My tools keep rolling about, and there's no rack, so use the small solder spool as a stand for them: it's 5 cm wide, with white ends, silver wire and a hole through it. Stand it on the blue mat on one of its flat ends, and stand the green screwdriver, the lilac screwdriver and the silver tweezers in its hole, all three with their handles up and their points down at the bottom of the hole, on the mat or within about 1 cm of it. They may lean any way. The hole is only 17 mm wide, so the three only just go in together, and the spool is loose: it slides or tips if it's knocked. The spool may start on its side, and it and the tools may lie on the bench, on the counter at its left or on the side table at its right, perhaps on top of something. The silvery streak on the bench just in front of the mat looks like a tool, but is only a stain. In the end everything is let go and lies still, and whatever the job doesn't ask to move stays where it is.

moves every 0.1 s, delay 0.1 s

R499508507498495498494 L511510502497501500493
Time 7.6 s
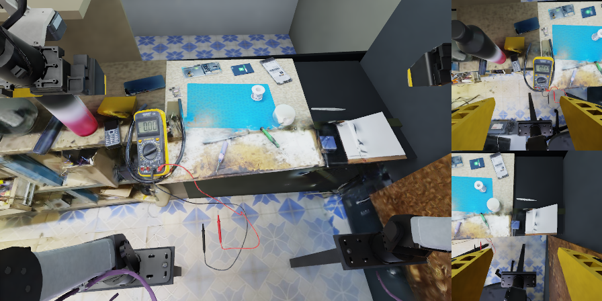C560 R609570336497590544600499509093 L433573320497589545600499509093

R497516513497490496494 L523519505494503501493
R497523519495486494500 L530526507492504501500
R495526522495483493494 L531527508492503501493
R494525523496481493494 L528528510492501501493
R495524522496481493500 L528528510492500501500
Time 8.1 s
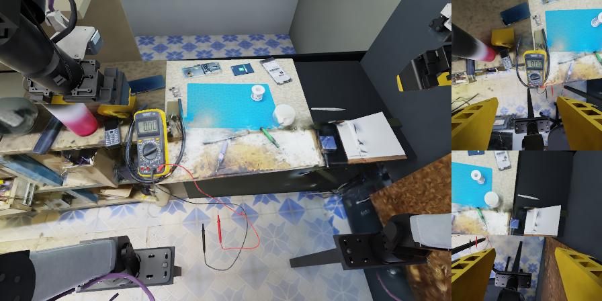C560 R608578342495593537597496522083 L445582321500594535600499501081

R496524522496481492493 L529528510492500502493
R496525523496481492494 L529529510492500502493
R495525522496481492500 L528528509492500502500
R496526521496481492494 L528529509492501502493
R496526521496480492494 L529529509492501502493
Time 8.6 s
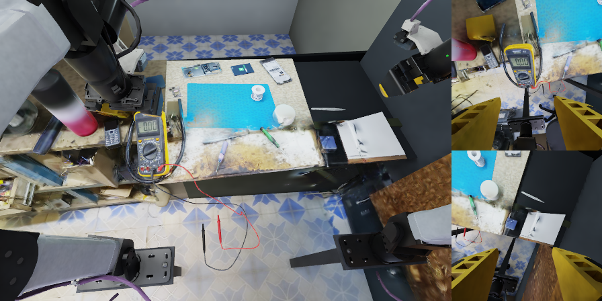C560 R606587350495595530590491542074 L458593324501597523600501495072

R496525521496480492500 L530529508492501501500
R495526521495480492493 L531530508491501501493
R495524522495480491493 L531531507491501502493
R495521523496481492500 L531530506491502502500
R496518524498481492494 L531528507491502501492
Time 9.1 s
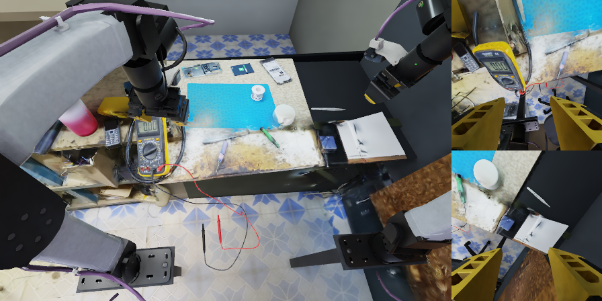C560 R604599357497598520578490562065 L471605327500599511599501490063

R497517525498481492494 L532526508492502501493
R496517524498481492500 L532523509492502500500
R496518524497480492493 L535522509493503500493
R495520523496480492494 L536523509492503499493
R496519522496480492500 L536523507491503499500
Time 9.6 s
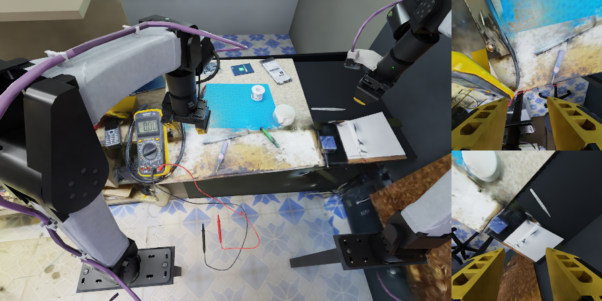C560 R603608365501599515562488578054 L483617331497600500599503484051

R496520522496480492494 L537525506490503499493
R496521521495480492494 L537525504489503499493
R496521521495481492500 L536524501488503499500
R495525523494479491493 L534526498487503500495
R495529523492477490493 L530528494485503501495
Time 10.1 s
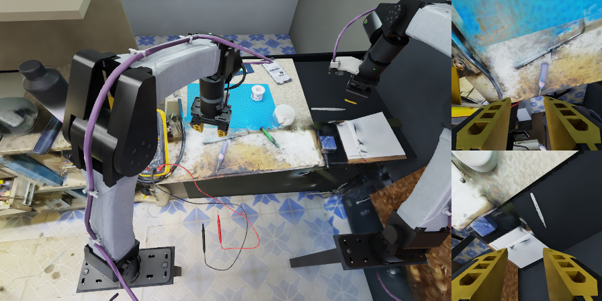C560 R601618374507599511542488590045 L498628337497600493598501478043

R496522516493481492500 L520520490486501502500
R496523515492480492494 L509515486487500502500
R497521513492480492494 L500508484489499503500
R497519512492482492500 L498504485490499502500
R497522504489484492495 L498503486491499502500
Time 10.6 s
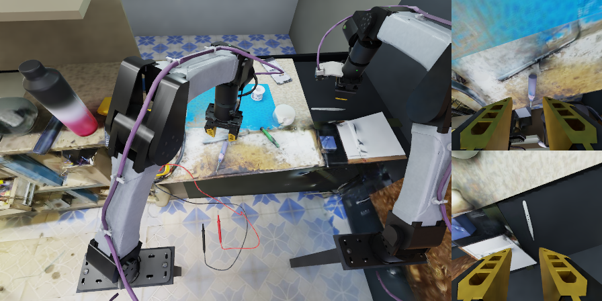C560 R599627386513599511520487597037 L503635338496599487597501477041

R498520499489486493495 L498502486491499502500
R499518497489488494500 L498501486492499502500
R499516494489490494500 L498501486492499502500
R499513493490491495500 L498501486492500502500
R499512491490492495500 L498501486492500502500
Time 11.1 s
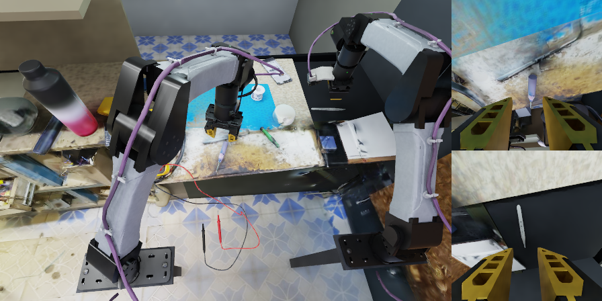C560 R599633390517598509508490599032 L503636338496599486597501477041

R499512488490494496500 L498501486492500502500
R499512488490495497500 L498501487492500502500
R499514487490496497500 L498501487492500502500
R499512487491497497500 L498500487493500502500
R499510486491498498500 L498499488493500501500
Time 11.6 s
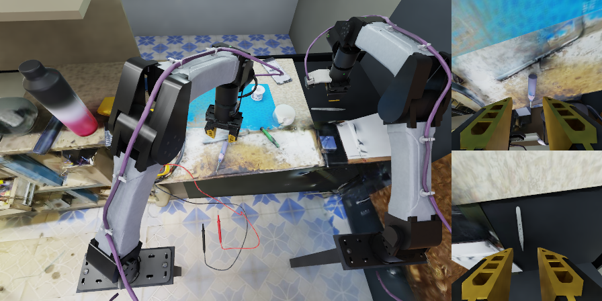C560 R598636390518598507505493600032 L503636337496599485597501477041

R499507487492498498500 L499499489494500501500
R499506487492498498500 L499499489494500501500
R499506487492498498500 L498499490494500502500
R499506487492498498500 L498499490494500502500
R499506487492498498500 L498499490494500501500
R499506487492498498500 L498500489494500501500
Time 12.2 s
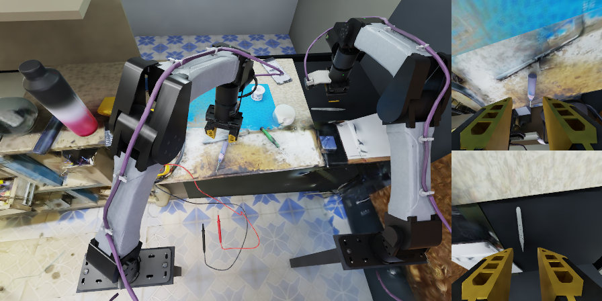C560 R598636390518598506505493600032 L503636337496599484597500477041

R499506487493498498500 L498500489494500502500
R499503488494498498500 L498500489494500502500
R499503489494498498500 L498500489494500502500
R499503489494498498500 L498500489494500502500
R500503489494498498500 L498500490494500502500
R500503489494498498500 L498500490494500502500
R500503489494498499500 L498500491495500501500
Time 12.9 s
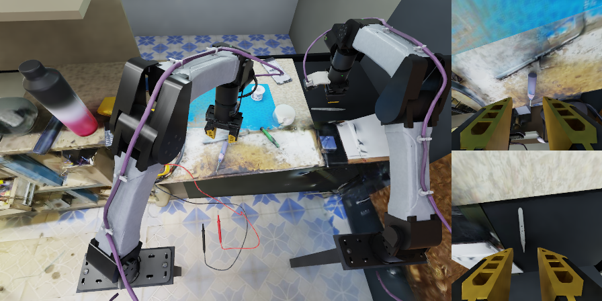C560 R598637390519598505504494600032 L503636336495598483597501477041

R500503489494498499500 L499499491496500501500
R500503489494499499500 L499499492496500501500
R500503489494499499500 L499499492496500501500
R500503489494499499500 L499499492496500501500
R500503489495499499500 L499499492496500501500
R500503489495499499500 L499499492496500501500
R500503489495499499500 L499499493497500501500
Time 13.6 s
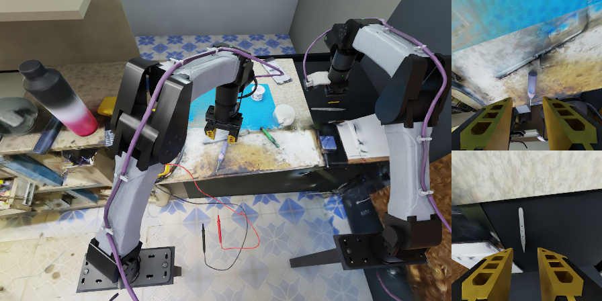C560 R598637390519598505504495600032 L502636335495598481597501477041

R500503489495499499500 L500500496
R500503489495499499500 L500500498
R500502490495499499500
R500501492496499499500
R499500494497499499500
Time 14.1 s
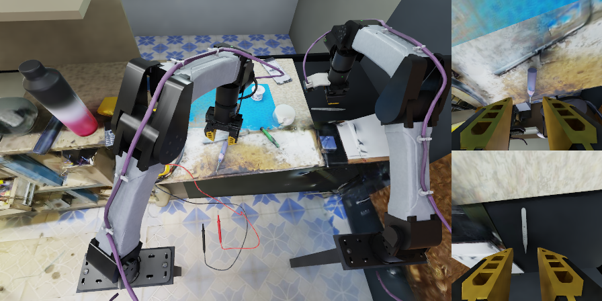C560 R598638388519598502503497600032 L502636334494598480597501477041

R500500495
R500500496
R500500496
R500500496
R501503497
R501506498
R501507499
R502510499499500499500
R502512500500500499500
R502513501
R502510507
R502508511505500500500
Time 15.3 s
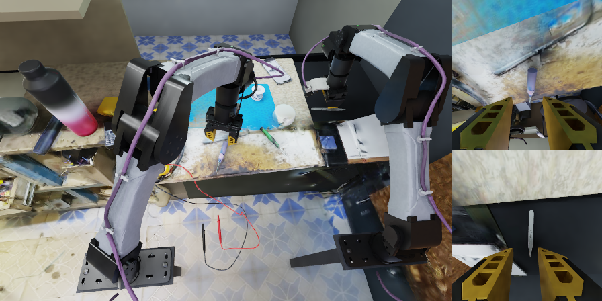C560 R599641386520598499503500600032 L502636334494598479597501477041

R502508510505500500500
R502511508504500500500
R503508509504500500500
R503505510504500500500
R503506509503500500500
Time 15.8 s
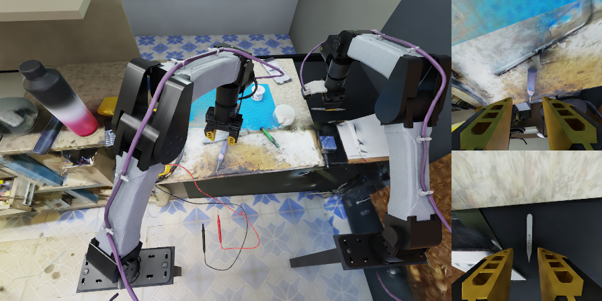C560 R598644387520598501502499600032 L502636334494598479597501477041

R503509506
R504510505
R504513504
R504513503500501500500
R504511504
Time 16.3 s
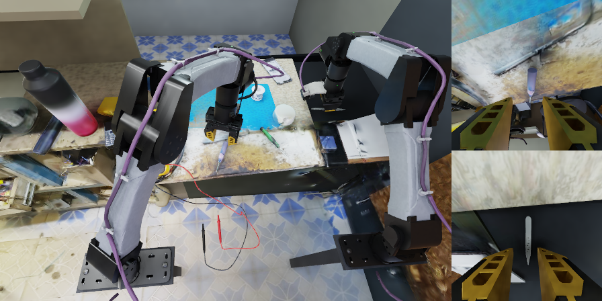C560 R598646387520598501502499600032 L502636334494598479597501477041

R503513503500501500500
R503514503499500500500
R503515502
R504516502
R504515502499501500500
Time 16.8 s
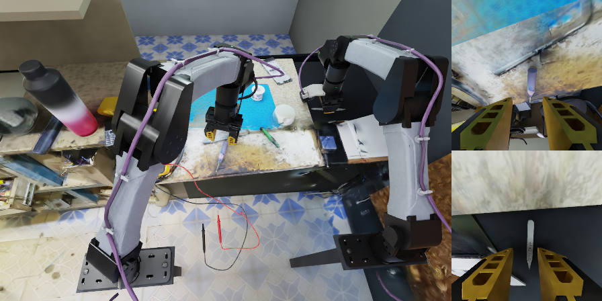C560 R599649386520598499502501600032 L502636334494598479597501477041

R504514502
R503515501
R503515501499501500500
R500500500500500500500
hold
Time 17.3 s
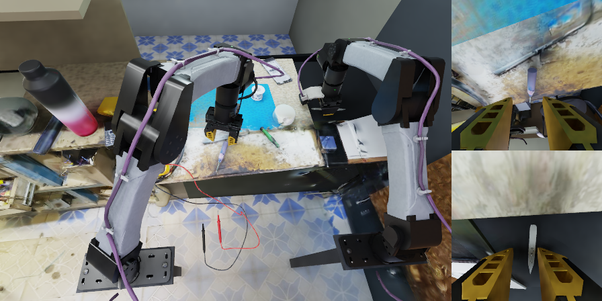C560 R599650386520598498502502600032 L503636334494598479597501477041

R500499500
hold
R500498500
R500498500
R500500502 L503508498501501499500
R500503503 L505515497503501498500
R500502503500500500495 L506521496503502497500
R500502503500500500495 L508523498504501497500
R500502503500500500490 L508518503505501496500
R500502503500500500490 L506516505505500497500
R500502503500500500490 L503517503503500498500
